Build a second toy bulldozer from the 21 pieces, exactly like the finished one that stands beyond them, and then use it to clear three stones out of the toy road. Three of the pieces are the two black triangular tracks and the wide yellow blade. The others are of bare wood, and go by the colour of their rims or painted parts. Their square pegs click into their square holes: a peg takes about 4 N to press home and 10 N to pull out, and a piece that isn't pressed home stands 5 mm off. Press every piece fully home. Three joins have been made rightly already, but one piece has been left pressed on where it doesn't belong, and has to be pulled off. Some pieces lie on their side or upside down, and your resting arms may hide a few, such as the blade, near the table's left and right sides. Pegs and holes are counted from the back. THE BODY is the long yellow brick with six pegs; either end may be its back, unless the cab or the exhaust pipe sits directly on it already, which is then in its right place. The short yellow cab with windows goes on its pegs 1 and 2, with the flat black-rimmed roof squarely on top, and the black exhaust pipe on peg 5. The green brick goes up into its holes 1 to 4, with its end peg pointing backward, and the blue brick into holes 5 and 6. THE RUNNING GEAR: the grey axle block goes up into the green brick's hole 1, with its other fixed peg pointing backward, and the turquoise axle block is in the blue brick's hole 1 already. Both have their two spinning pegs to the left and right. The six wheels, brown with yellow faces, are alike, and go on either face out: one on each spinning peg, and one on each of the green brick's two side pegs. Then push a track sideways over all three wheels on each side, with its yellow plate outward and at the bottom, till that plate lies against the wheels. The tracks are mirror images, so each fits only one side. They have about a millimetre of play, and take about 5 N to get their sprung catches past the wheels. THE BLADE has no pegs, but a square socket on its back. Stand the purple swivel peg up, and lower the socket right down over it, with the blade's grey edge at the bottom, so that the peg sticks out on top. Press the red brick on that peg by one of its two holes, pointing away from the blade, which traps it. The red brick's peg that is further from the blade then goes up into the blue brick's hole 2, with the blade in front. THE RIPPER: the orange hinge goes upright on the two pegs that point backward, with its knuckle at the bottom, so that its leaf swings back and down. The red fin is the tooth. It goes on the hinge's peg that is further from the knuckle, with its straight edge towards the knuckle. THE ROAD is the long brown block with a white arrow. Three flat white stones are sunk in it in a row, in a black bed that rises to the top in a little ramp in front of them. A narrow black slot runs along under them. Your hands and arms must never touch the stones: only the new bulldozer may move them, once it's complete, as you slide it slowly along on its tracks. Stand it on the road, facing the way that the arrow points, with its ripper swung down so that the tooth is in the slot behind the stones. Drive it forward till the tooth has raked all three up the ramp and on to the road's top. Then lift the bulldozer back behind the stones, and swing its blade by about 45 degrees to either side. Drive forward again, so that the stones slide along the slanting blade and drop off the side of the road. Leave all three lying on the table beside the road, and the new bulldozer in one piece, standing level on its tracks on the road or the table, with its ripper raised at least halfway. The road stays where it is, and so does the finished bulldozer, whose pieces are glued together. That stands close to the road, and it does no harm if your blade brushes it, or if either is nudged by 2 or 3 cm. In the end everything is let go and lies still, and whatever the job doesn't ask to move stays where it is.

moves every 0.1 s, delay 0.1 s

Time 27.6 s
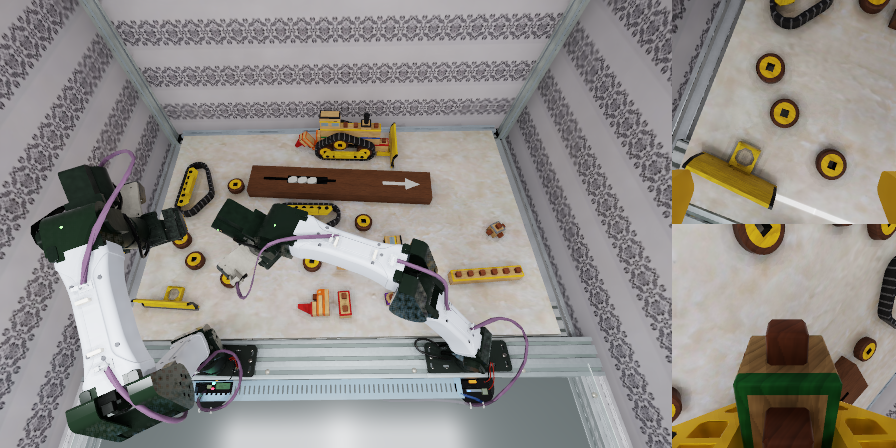C560 R451669335461584537437446556031 L401648329483588543593500537093

R489483527502524522490
R490482527502524523490
R490480527502524524490
R492480526502525524490
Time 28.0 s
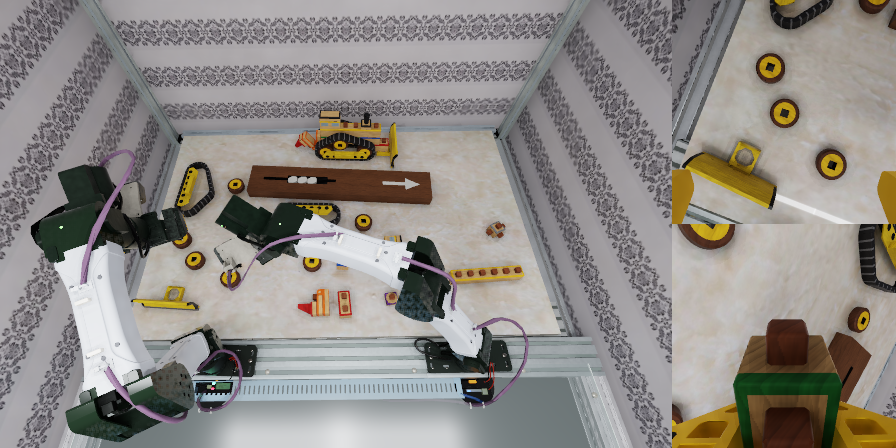C560 R451668339459581543455441568031 L401648329483588543593500537093

R492479526503524525490
R493478526503524526490
R494479525503524526490
R494477526503524527490
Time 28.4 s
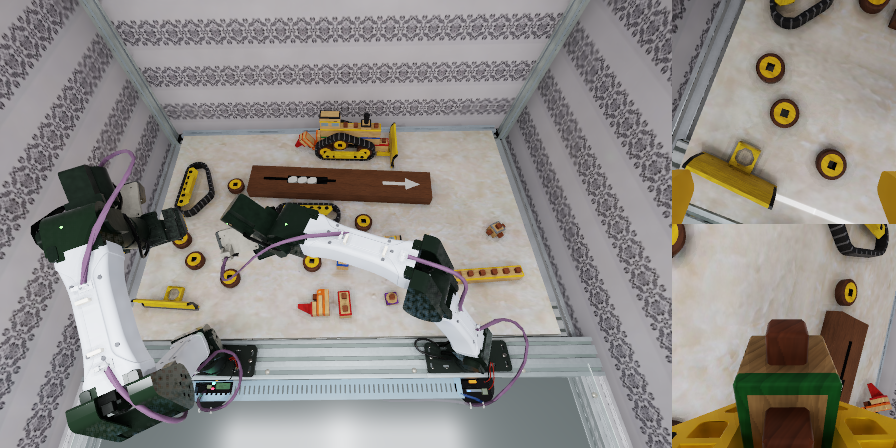C560 R453666343459576550479438576031 L401648329483588543593500537093

R495476526503523527490
R496476525503523528490
R497476525503523528490
R498475524503523528490
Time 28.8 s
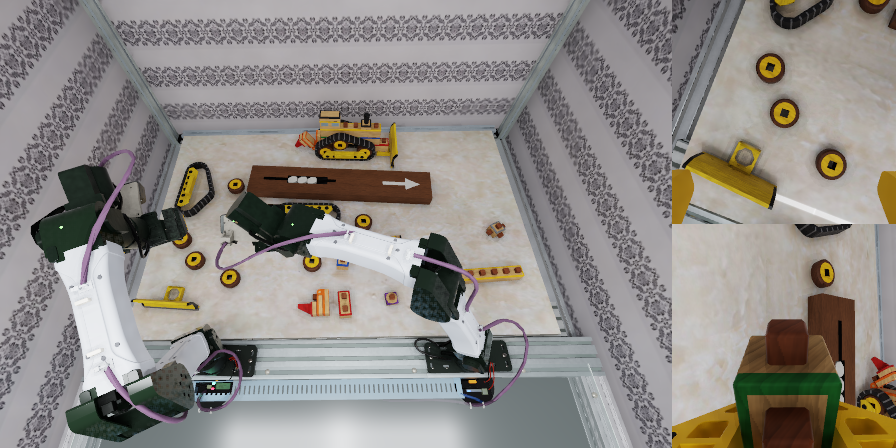C560 R455664347459570559509439579031 L401648329483588543593500537093

R498475524503522529490
R499475524503522529490
R501475523503522530490
R501474523503522530490
